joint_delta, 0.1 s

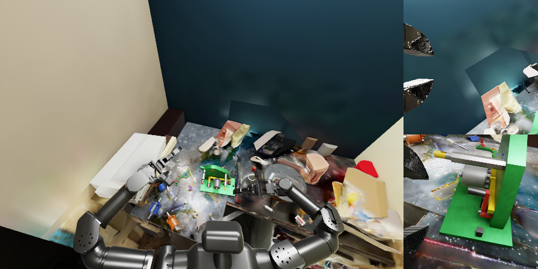R joints -81 -74 86 -101 -146 53 -18, 417 -177 96, 17 68 -71, 6 -72 -69, 69. L joints -164 74 -157 -115 -19 -7 7, 564 214 416, 77 -64 -5, 30 42 -86, 35. Camera -75 76 1192, 70 -1 -71, -2 -100 0

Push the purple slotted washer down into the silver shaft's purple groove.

R500500500500500500500501 L507492502510489499508501
